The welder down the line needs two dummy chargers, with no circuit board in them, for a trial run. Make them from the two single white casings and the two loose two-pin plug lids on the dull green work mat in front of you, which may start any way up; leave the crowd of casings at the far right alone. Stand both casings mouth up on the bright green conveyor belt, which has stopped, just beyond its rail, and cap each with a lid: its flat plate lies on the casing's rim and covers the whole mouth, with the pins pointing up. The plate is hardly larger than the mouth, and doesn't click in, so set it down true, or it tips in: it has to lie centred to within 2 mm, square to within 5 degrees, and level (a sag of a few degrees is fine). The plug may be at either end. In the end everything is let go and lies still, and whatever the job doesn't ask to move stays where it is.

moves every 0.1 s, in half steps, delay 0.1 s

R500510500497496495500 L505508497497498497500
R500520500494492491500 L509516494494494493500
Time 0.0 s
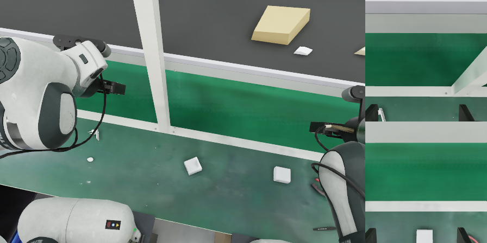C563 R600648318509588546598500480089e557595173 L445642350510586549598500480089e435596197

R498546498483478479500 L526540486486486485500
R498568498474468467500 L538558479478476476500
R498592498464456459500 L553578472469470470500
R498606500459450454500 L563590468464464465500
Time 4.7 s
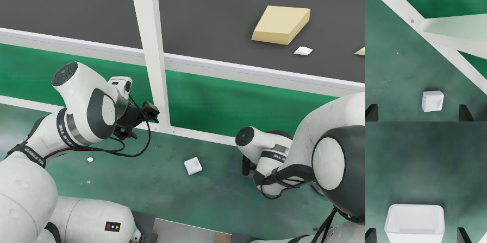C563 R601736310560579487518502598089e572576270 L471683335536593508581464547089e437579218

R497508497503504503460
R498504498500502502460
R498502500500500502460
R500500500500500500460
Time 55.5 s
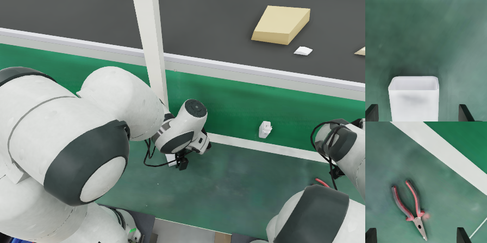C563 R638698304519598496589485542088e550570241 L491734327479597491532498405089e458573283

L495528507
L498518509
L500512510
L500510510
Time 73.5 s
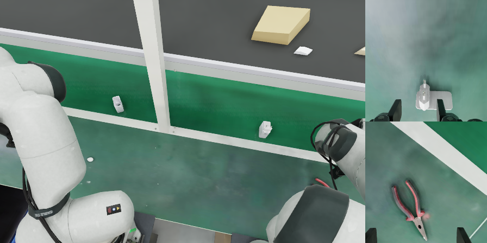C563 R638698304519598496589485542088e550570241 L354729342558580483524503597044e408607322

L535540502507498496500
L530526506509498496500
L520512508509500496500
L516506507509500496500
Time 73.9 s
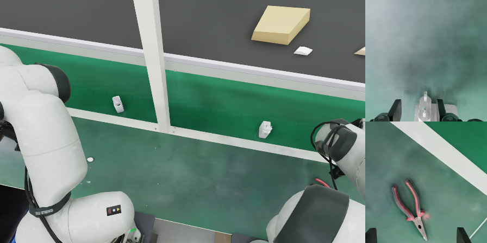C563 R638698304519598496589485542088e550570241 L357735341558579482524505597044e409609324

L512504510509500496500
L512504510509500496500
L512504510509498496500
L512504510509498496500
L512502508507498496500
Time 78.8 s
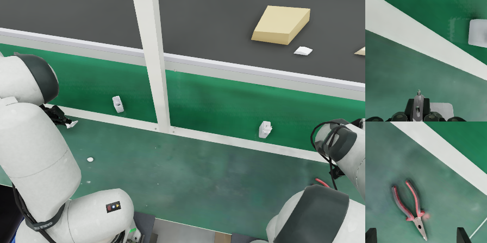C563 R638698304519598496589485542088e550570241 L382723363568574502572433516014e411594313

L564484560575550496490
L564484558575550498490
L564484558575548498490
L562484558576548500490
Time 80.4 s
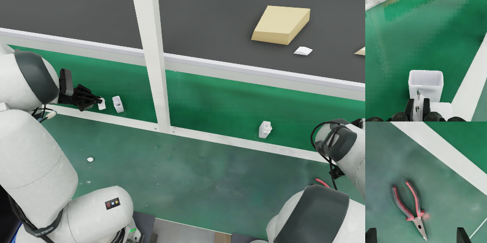C563 R638698304519598496589485542088e550570241 L410719389575562523532497405014e414590310

L504494507505496497490
L504494507503496497490
L506494509503496497490
L506496507
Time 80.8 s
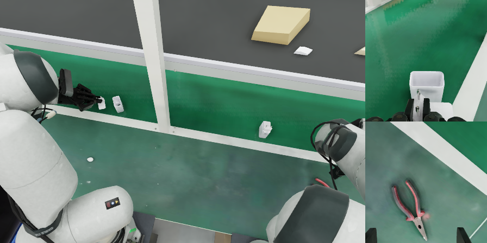C563 R638698304519598496589485542088e550570241 L410719389575561525532499405014e414590310

L503496503e492498493
Le492498493
hold
hold
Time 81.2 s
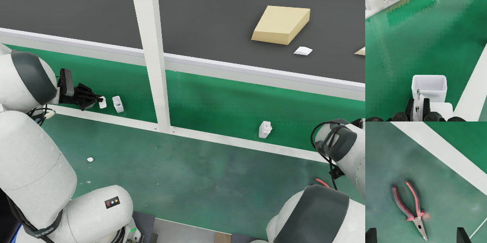C563 R638698304519598496589485542088e550570241 L411718390575560526533500406014e413590309

hold
hold
hold
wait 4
L504502499
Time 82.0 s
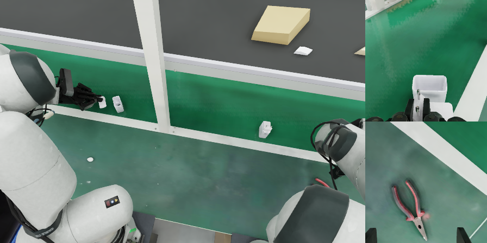C563 R638698304519598496589485542088e550570241 L411718390575560527533500406014e413590309

L511504502
L526504509
L540506516
L554506521
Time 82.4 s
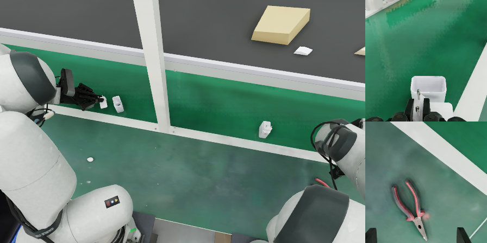C563 R638698304519598496589485542088e550570241 L413719390575560526532500405014e413590309

L563506527
L561506527
L555506527
L537508520
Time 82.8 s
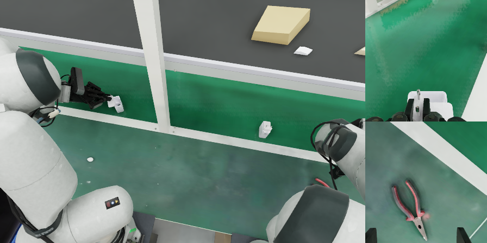C563 R638698304519598496589485542088e550570241 L421720393576561524530500405014e415590310

L522508516
L511508512498494498490
L504510509500494498490
L502510510500494498490
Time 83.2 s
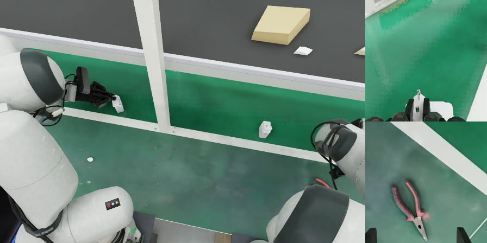C563 R638698304519598496589485542088e550570241 L424721394575561524530500405014e417590311

L505510511
L505508511
L505508511
L503508512
L503506512
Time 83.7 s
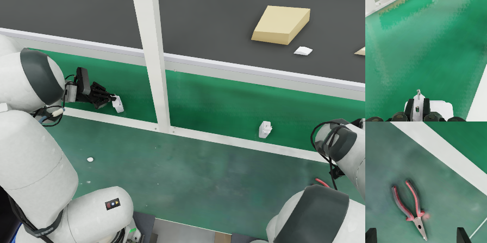C563 R638698304519598496589485542088e550570241 L424722394575561525531500405014e417590311

L505508511
L502508508
L501506506
L497504505
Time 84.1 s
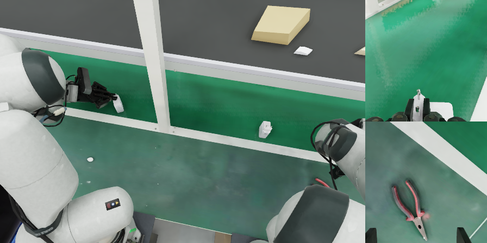C563 R638698304519598496589485542088e550570241 L425722395575560526533500406014e417590311

L495500503
L493500504
L495500503
hold
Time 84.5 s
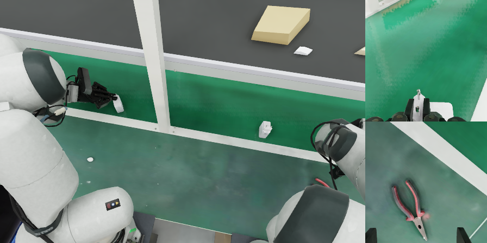C563 R638698304519598496589485542088e550570241 L425722395575561526533500406014e417590312

hold
hold
hold
hold
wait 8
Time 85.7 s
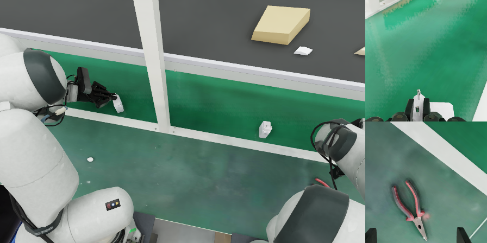C563 R638698304519598496589485542088e550570241 L425722396575560526533500406014e417591312

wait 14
L500500498500500500540
L500500498500500500540
L500500498500500500540
L500498500500500500540
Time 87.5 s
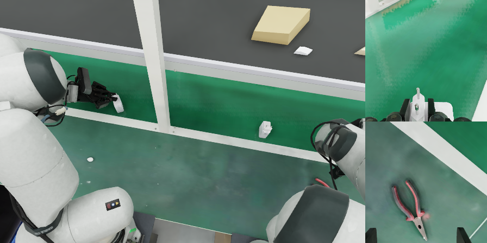C563 R638698304519598496589485542088e550570241 L425723395575560526533500406028e417591312

L498494502500500500540
L498492502500500500533
L496490501500500500524
L492488500500500500514
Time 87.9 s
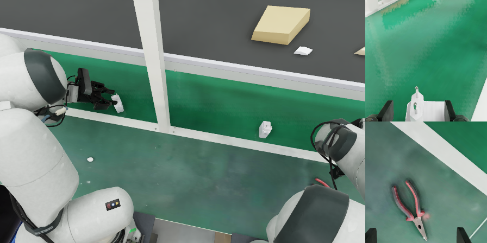C563 R638698304519598496589485542088e550570241 L425723395575560526533500406065e417591312

L478478495500500500505
L467470491
L452458486
L441450482
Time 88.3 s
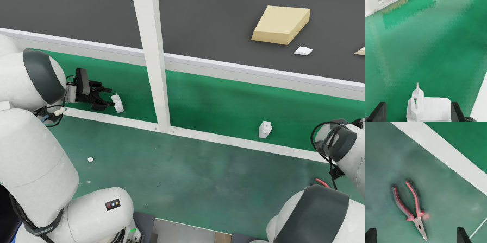C563 R638698304519598496589485542088e550570241 L422722394575561526532500405075e416591311

L438448481
L440448480
L456458485
L469466490
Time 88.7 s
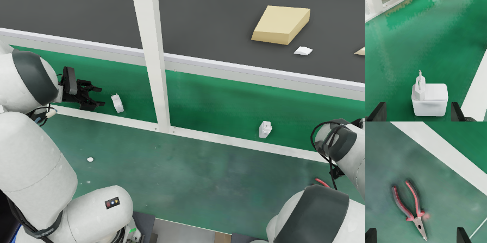C563 R638698304519598496589485542088e550570241 L413716391575560526532501405075e415589308

L485478495
L494484499
L498488500
L500490502
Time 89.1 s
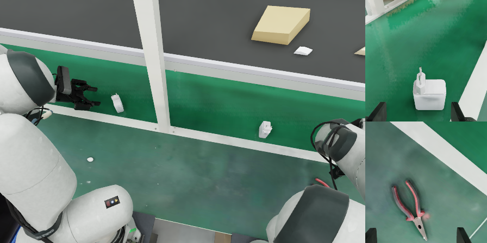C563 R638698304519598496589485542088e550570241 L410714390575560527532502405075e414588307

L498490502
L498490502
L498490502
L500492502
L500494500
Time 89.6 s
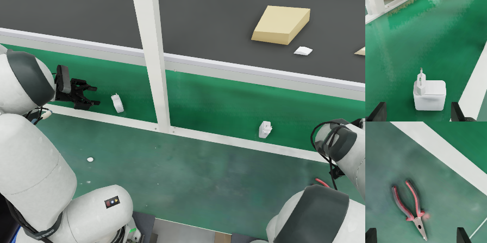C563 R638698304519598496589485542088e550570241 L410713390575560526533500405075e414588307

hold
hold
hold
hold
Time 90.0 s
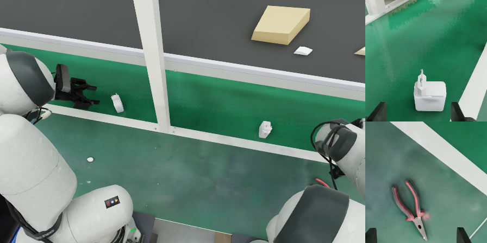C563 R638698304519598496589485542088e550570241 L410713390575560526533500406075e414587306

hold
hold
hold
hold
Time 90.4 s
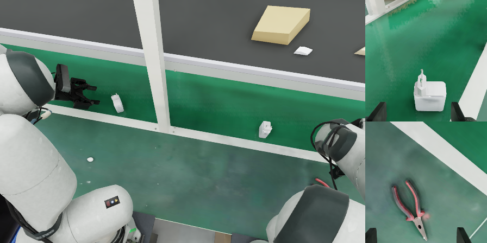C563 R638698304519598496589485542088e550570241 L410713390575560526533500406075e414587306

hold
hold
hold
hold
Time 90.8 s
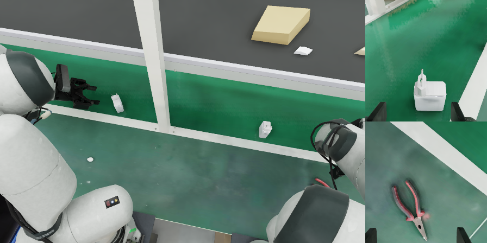C563 R638698304519598496589485542088e550570241 L410713390575560526533500406075e414587306

hold
hold
hold
hold
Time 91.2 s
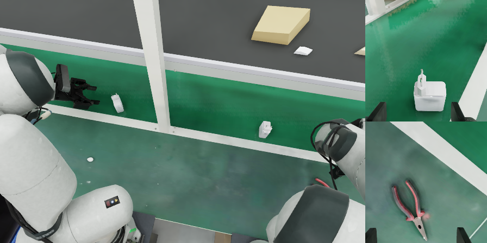C563 R638698304519598496589485542088e550570241 L410713390575560526533500406075e414587306

done
